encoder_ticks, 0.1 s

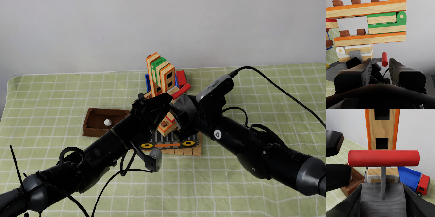R joints 39 83 -43 -2 -18 5, 332 -15 229, 70 63 -33, 67 -74 1, 41. L joints -36 79 -33 11 -42 86, 304 17 277, 70 -72 -2, -5 -8 100, 29. Camera 13 -3 711, 54 5 -84, 1 -100 -5
2492,2997,1561,2020,1841,2106,41,1634,2943,1668,2178,1568,3023,29

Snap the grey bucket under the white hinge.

2489,2998,1561,2025,1841,2102,34,1634,2948,1666,2180,1560,3022,23
